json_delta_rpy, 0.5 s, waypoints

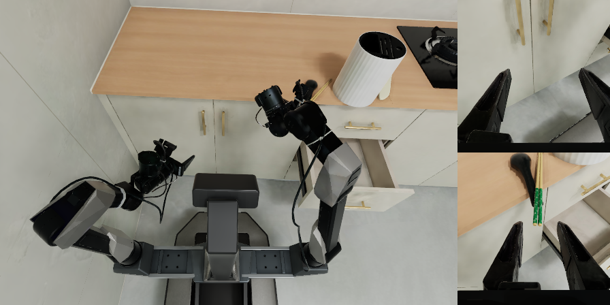R 369 -243 272, 73 -53 -43, -59 -80 -3, 39. L 296 143 112, 81 -48 -34, -51 -86 1, 74. Camera -165 0 836, 54 -2 -84, 0 -100 3

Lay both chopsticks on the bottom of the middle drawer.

{"right": {"position": {"x": 8.7, "y": -1.4, "z": -8.8}, "rotation": {"roll": 0.0, "pitch": 1.7, "yaw": -0.9}}, "left": {"position": {"x": 0.1, "y": -0.1, "z": 0.2}, "grip": 0.71}}
